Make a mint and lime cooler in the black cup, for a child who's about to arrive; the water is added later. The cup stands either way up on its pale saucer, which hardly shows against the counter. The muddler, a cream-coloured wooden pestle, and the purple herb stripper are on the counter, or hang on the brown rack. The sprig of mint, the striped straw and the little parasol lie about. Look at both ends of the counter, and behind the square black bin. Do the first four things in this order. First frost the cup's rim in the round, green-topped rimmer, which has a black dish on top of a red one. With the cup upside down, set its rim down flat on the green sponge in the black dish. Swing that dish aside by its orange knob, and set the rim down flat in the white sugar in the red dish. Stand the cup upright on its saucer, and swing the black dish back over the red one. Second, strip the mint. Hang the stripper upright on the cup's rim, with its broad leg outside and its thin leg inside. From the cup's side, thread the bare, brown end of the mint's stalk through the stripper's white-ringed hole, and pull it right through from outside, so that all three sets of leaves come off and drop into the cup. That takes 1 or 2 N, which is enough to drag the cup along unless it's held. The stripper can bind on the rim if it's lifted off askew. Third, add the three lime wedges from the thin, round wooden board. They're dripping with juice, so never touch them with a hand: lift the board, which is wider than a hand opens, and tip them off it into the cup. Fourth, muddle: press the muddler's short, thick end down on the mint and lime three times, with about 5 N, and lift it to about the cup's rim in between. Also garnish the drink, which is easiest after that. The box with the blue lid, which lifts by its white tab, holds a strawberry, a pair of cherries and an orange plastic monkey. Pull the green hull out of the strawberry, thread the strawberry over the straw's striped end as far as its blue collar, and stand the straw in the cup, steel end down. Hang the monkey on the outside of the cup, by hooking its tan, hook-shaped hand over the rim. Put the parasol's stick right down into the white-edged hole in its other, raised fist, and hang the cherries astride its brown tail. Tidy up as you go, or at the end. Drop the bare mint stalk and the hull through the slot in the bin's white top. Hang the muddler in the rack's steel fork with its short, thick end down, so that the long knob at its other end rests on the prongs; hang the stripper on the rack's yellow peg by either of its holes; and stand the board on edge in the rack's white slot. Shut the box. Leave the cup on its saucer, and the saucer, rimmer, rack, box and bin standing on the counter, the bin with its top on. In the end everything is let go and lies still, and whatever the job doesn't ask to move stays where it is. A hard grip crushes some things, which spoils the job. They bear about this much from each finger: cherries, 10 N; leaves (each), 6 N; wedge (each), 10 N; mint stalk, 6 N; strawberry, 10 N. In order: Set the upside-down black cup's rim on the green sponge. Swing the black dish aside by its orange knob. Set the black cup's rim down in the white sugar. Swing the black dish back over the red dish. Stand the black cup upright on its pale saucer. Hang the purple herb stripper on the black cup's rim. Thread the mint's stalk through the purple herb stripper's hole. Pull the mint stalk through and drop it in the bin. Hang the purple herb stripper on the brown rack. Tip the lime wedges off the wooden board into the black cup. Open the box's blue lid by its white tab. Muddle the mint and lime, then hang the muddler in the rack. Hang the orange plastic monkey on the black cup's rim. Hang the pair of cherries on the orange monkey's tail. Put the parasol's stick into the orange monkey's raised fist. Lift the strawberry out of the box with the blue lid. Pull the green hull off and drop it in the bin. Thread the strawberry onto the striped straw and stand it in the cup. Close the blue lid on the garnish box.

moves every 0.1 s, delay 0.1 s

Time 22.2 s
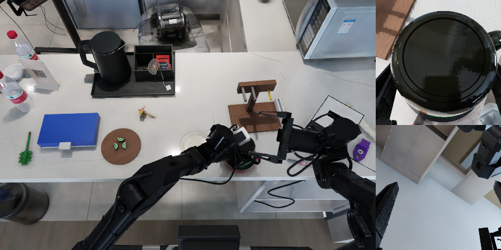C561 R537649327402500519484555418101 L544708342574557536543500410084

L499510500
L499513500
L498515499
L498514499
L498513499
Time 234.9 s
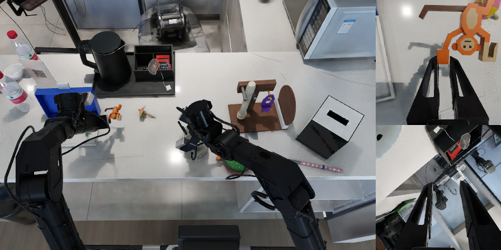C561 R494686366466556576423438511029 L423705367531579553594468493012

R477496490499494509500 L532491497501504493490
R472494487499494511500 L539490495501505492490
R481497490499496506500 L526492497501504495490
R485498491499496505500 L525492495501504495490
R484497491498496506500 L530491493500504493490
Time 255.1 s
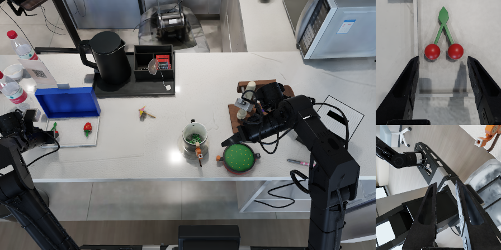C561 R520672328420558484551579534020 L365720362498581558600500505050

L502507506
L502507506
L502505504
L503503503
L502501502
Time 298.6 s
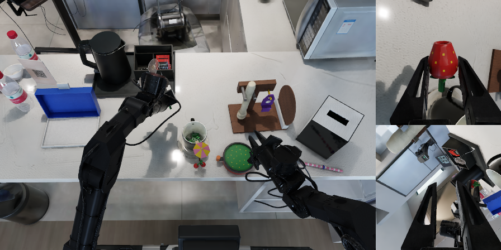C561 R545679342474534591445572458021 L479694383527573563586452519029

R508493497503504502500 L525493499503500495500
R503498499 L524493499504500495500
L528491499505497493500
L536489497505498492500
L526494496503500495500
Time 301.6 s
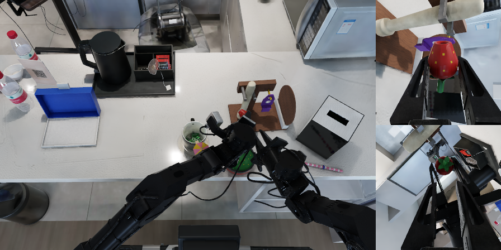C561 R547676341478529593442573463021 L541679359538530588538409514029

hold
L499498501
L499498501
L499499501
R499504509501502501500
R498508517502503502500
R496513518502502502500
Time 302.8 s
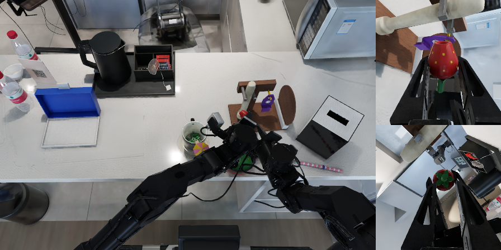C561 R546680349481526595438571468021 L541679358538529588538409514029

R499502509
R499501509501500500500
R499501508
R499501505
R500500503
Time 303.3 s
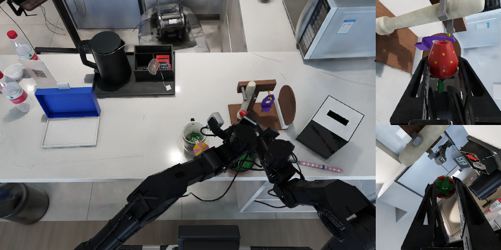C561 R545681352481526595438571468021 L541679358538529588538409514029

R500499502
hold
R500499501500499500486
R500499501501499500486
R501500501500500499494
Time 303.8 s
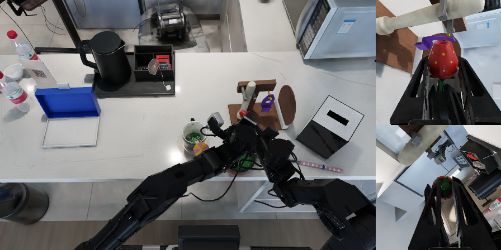C561 R545681353480525595438571468014 L541679358538529588538409514029

hold
hold
hold
R503500497
R506500493
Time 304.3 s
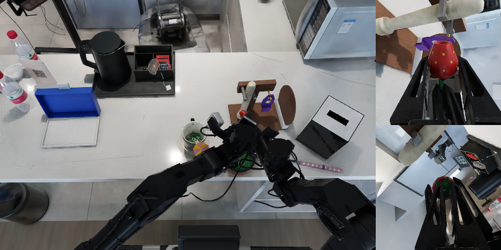C561 R545681353480525595438572468007 L541679358538529588538409514029

R508502491
R508503490
R508503491
R507502492
R506502493
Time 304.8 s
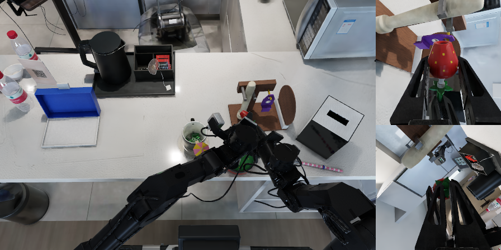C561 R548682349480526595438572468007 L542679358538529588538409514029

R505501493
R505501493
R505501493
R503501496
R501501498
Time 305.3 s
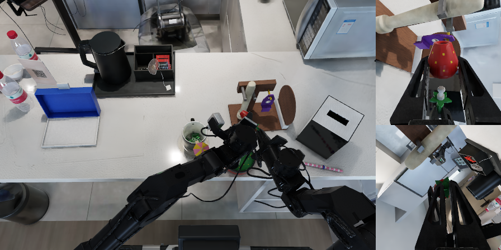C561 R551683347480526595438572468007 L542679358538529588538409514029

hold
hold
hold
R505502504499500494500 L505496503500506497500
R511504509497501488500 L511492505500512494500
R516503514494501486500 L513488506500515493500
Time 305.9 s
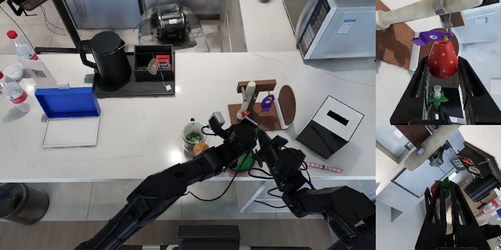C561 R552684347482528594443575467007 L544678358544529585536408512029

R518501515494501484500 L514486504501516493500
R521499515494501484500 L514483501502517492500
R521501515493501484500 L513484500503517492500
R523499514493501484500 L510484499504517493500
R523498513492501484500 L508483498504517493500
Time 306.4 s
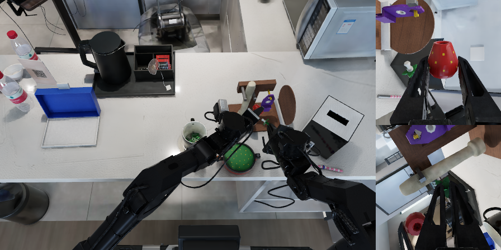C561 R561686354493543590467584457007 L551671358571519567525403501029

R525497512491501484500 L506482496505517493500
R525496511492500484500 L504481495506517494500
R526496510492500485500 L502482493506517494500
R526497509490500485500 L501482492507516494500
R526495508490499485500 L498483491508516495500
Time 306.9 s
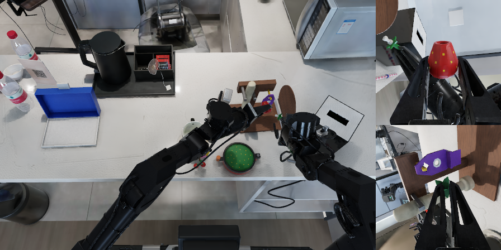C561 R574685359506556582493583444007 L554662354591505542512402487029

R527494508490499485500 L497484489508517495500
R528493506490499485500 L494484489508516495500
R528494505489499486500 L492485489509516496500
R528494504489499486500 L490487487509516496500
R528493504489498486500 L489487487510516496500
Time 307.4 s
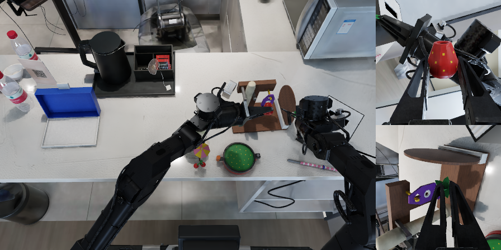C561 R586683361519566572515571431007 L553655348599495515499404474029

R528494503488498487500 L487489486510516497500
R529493502488498487500 L485491487510516497500
R529494501488498487500 L483493487511515497500
R529494501488498487500 L482495487511515498500
R529495500487498488500 L482497487510514499500
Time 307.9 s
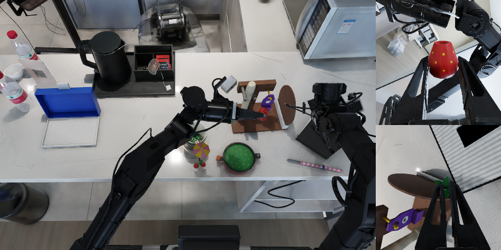C561 R601679362535574557537545419007 L545649339598489481482410459029

R528496500487498489500 L483498489510512498500
R518498500492499493500 L489499494506507498500
R515499500494499494500 L496501499502502500500
R515499498492498493500 L500502500
R516498499493499494500
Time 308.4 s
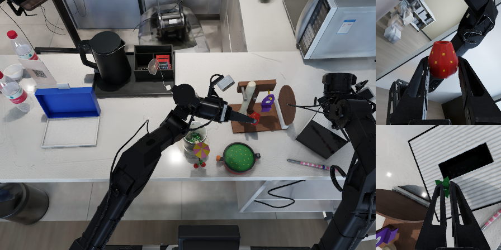C561 R612678361546576546546524414007 L539649336594490467475416453029

R512499500494499496500
R509500500495499496500
R509500499496499496500
R508500499496499497500
R508500499496500497500
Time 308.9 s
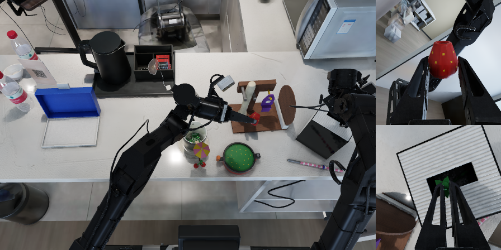C561 R617677361551576540550512414007 L539649335594491467475416453029

R508500499496500497500
R507501499496499497500
R505500499498500498500
hold
hold
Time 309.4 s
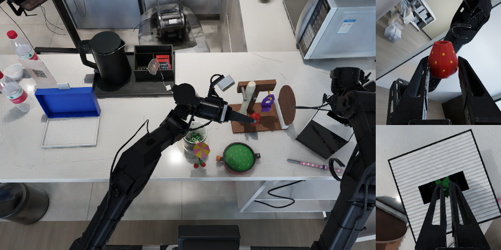C561 R620677361553576537551506414007 L539649335594491467475416452029

hold
R500507501
R500513502500501501500
R499512501
R499509501
R499508501
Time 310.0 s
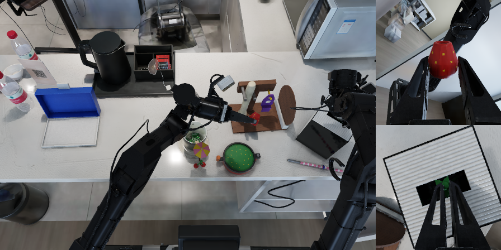C561 R620680361554576536550505414007 L539649335594491467475416452029

R499509501
R499509500
R498506501
R498506500
R498506501
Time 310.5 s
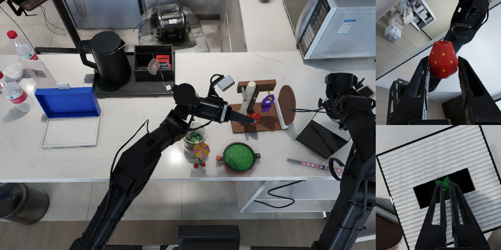C561 R620685361554577536550505414007 L539649335594491467475416452029

R498506500
R499503500
R499500500
R498498501
R498498501
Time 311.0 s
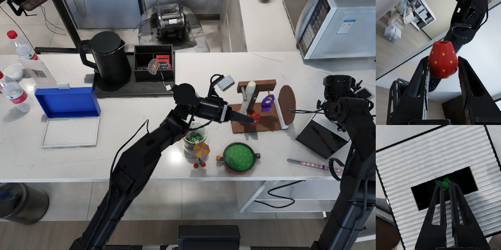C561 R620687361553577535550505413007 L539649335594491467475416452029

R499499500
hold
R499498500
R499499501
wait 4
R500500500500499500515
R500500500500499500515
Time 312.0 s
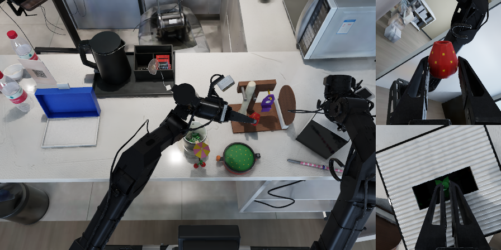C561 R620686361553577536550506414007 L539649335594491467475416452029

R500500500500500500509
hold
hold
hold
hold
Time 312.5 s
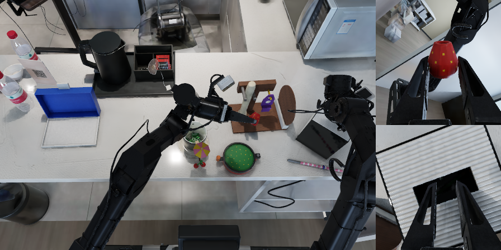C561 R620686362553576536550506414021 L539649335594491467475416452029

hold
R497495497
R493490495
R486481490
R482473487
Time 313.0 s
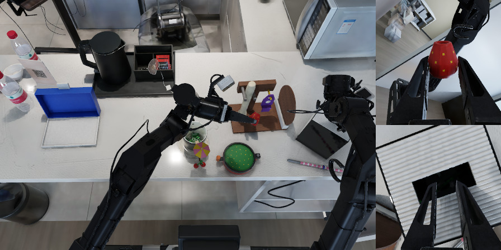C561 R619686361553577535550505414021 L539649335594491467475416452029

R489482477501503508500
R497494470500507515500
R506504465498509517500
R508508467498509517500
R507510470498510516500
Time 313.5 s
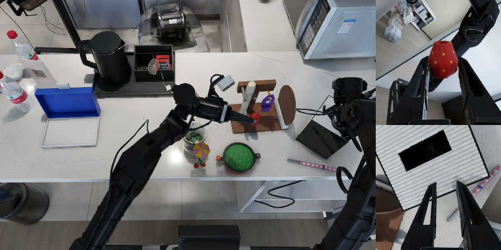C561 R614680348539586532541515410021 L539649335594491467475416452029

R506510472498510516500
R504511474498509516500
R505512475498510516500
R505513479498511516500
R505514481498511516500
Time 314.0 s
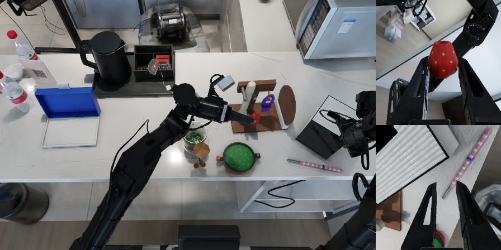C561 R615686336516595526521522405021 L539649335594491467475416452029

R505517484498511516500
R505519486498511516500
R505519488498511515500
R505520490498511515500
R506521493498511516500
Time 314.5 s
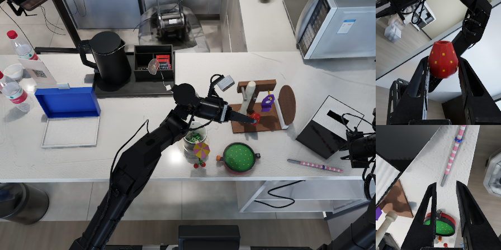C561 R616693330492597523497523403021 L539649335594491467475416452029

R507522494498512516500
R507524495498512515500
R506524495497512515500
R504515496498507509500
R504514497498506508500
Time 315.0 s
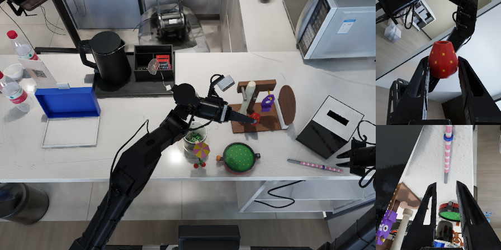C561 R617702328472593524475517405021 L539649335594491467475416452029

R503513499499507509500
R505515498498507508500
R503512497498505506500
R502509498498504505500
R503508499499504505500
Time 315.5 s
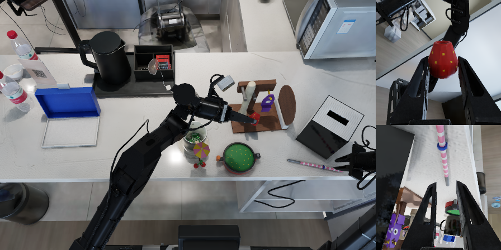C561 R618708327462589525464510407021 L539649335594491467475416452029

R503509499499504505500
R503509499498505505500
R502509498498505505500
R502508499499503503500
R502505499
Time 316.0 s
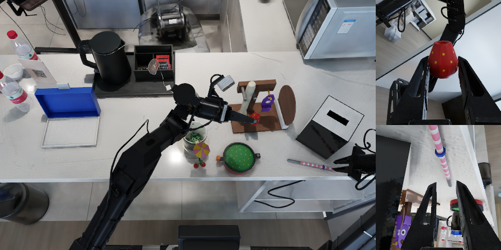C561 R618712327457587525458506409021 L539649335594491467475416452029

R501502499
hold
hold
hold
hold
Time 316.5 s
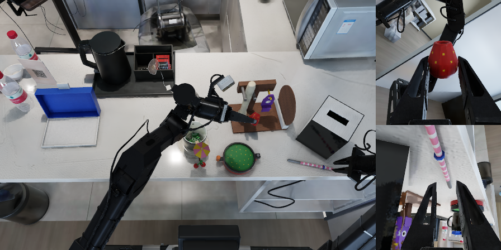C561 R619713327457586525457505410021 L539649335594491467475416452029

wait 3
R495510505500501500509
R491518508500501500509
R487520508499500501505
R488516506
R491513504
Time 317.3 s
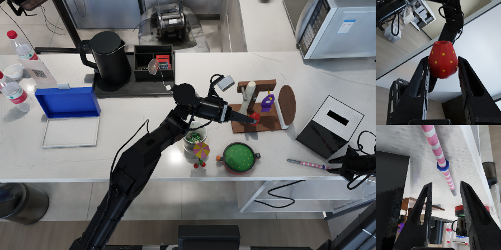C561 R617718330457586527454505411030 L539649335594491467475416452029

R493511503
R493509503
R494508503
R494507503
R495507502
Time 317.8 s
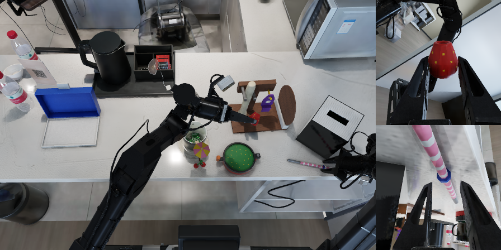C561 R614723331457586527455505411030 L539649335594491467475416452029

R494507502
R495506502
R496504501
R497502501
R497501501
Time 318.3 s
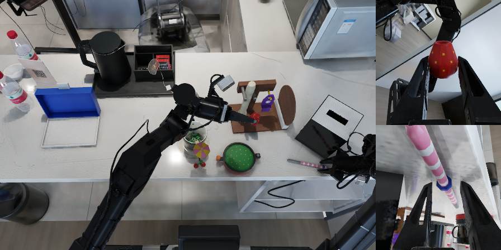C561 R613725332457586527455505411030 L539649335594491467475416452029

R498500501
R498500500
R498501500
R498501500
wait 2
R500500500500500500471
R500500500500500500471
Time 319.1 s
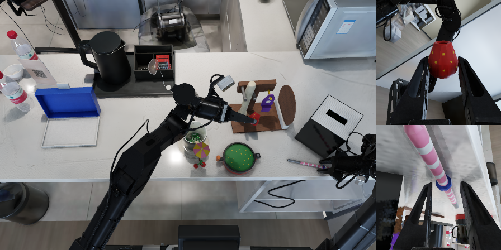C561 R613725332457586526455505411023 L539649335594491467475416452029

R500500500500500500485
R500500500500500500493
R500500500500500500494
R500500500500500500494
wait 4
R500494500
R501488500
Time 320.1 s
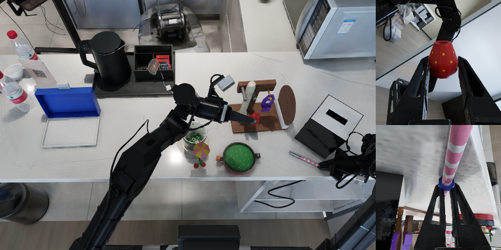C561 R612725332457586526455504411008 L539649335594491467475416452029

R502475499501501500494
R503464499503501499494
R500462490509498498494
R496466482514496497494
R497478482510498498494
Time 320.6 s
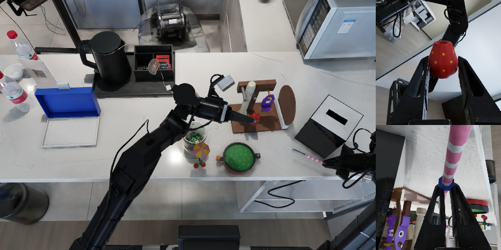C561 R612715331456585529457508410008 L539649335594491467475416452029

R490482490511495498494
R482482495514491497494
R476481496515489497494
R475480500515488496494
R475482501514487496494
